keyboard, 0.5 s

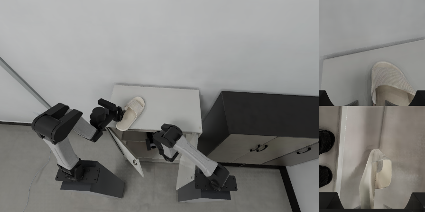R 61 1072 464, -18 37 91, -10 -93 36, 35. L -210 852 488, 43 29 85, 90 -4 -44, 47. Camera 908, 2 85 52, 100 -2 0

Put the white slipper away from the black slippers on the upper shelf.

R> d6 f16 s27 k3 z13 L> d11 f13 w22
